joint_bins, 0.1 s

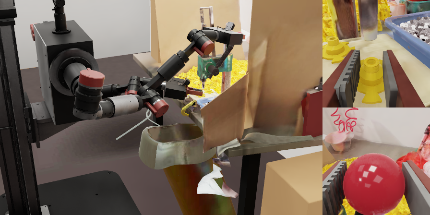R joints 166 -117 -72 -56 -5 54 -21, 767 -49 332, 90 38 -21, 39 -92 0, 38. L joints -93 -113 131 -90 48 33 -31, 636 29 63, 91 -37 -20, -38 -92 0, 18. Torso joints 367. Base. Camera -221 -1598 876, 34 83 -44, 92 -38 0

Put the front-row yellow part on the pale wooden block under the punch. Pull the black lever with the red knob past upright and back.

128 128 128 128 128 128 128 110 127 128 127 130 128 127 128 21 128 128 128 128
